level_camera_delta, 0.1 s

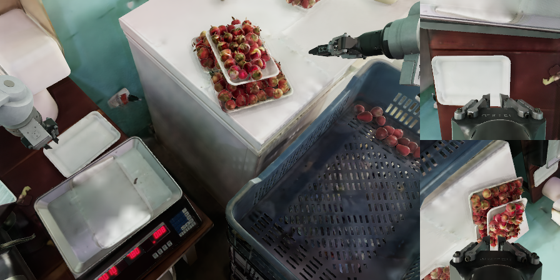R 245 608 555, -58 68 45, -81 -52 -27, 13. L -450 858 440, -9 98 17, -70 6 -71, 18. Camera 979, 0 88 47, 100 0 0

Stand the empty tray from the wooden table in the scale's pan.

R500500500500500500501 L478510503500499500501
